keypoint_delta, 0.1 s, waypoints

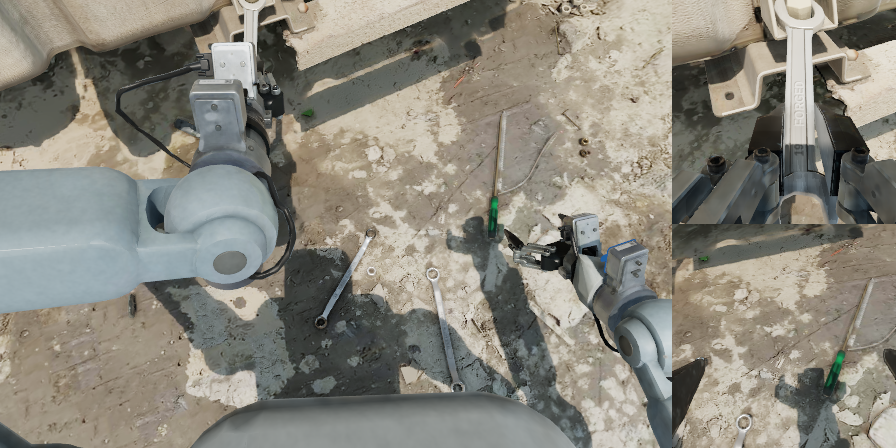R 338 834 325, -24 61 76, 96 2 28, 101. L -108 536 427, -4 42 91, 100 0 5, 17. Camera 1185, 0 93 36, 100 0 0

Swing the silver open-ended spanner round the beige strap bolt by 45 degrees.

L549500510432500496468500488
